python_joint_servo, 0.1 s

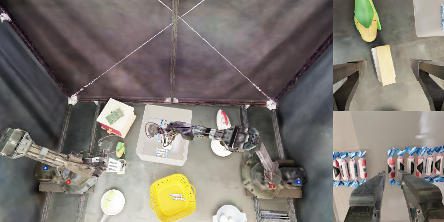R joints -22 34 -5 7 47 -19, 185 33 27, 2 26 -96, 99 -12 -1, 20. L joints -14 -32 65 38 49 -117, 44 263 86, 36 -32 -87, -21 -94 26, 62. Camera -220 12 1243, 43 1 -90, 2 -100 0
right.servo_j([-0.381, 0.586, -0.093, 0.114, 0.812, -0.337])
right.gripper.move(0.020)
left.servo_j([-0.236, -0.553, 1.140, 0.660, 0.863, -2.034])
left.gripper.move(0.062)

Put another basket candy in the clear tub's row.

right.servo_j([-0.380, 0.571, -0.095, 0.112, 0.815, -0.334])
right.gripper.move(0.019)
